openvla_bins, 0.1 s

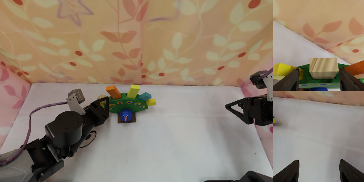R 301 45 421, -36 -1 93, 93 -9 36, 49. L -124 42 500, 31 -56 77, 73 -37 -57, 49. Camera 574, 0 -52 -86

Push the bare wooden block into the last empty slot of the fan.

128 128 128 128 128 128 142 128 130 128 126 127 129 144
